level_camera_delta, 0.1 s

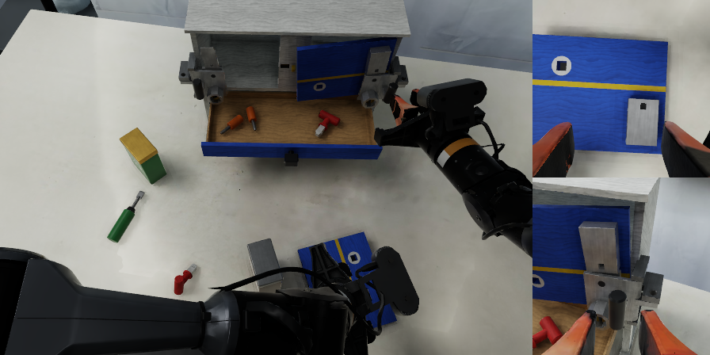R 225 492 403, -25 31 92, 97 2 25, 32. L 124 596 114, 33 91 24, 32 13 -94, 57. Camera 704, 1 88 47, 100 -1 0

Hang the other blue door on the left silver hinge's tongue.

R502499498500500500501 L497522482497506505501
